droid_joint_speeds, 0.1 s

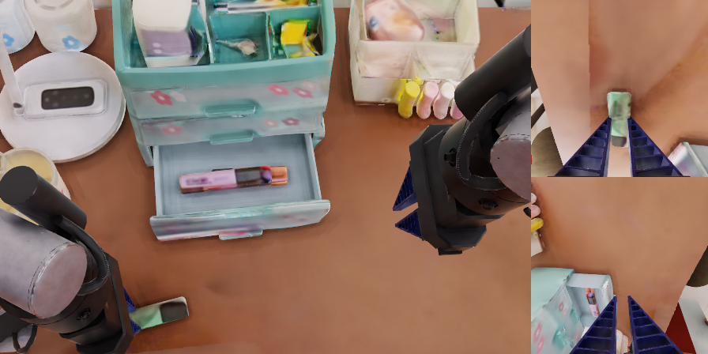R joints -49 -44 29 -100 -61 90 45, 426 -142 145, 17 17 -97, -98 1 -17, 16. L joints -37 39 -32 -86 56 81 -43, 383 170 13, 3 -17 -98, 98 17 0, 21. Camera 143 38 859, 43 -5 -90, -11 -99 0

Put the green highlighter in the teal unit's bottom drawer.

[0.00, 0.00, 0.00, 0.00, 0.00, 0.00, 0.00, 0.85, -0.14, 0.13, 0.11, -0.35, 0.14, 0.32, -0.20, 1.00]
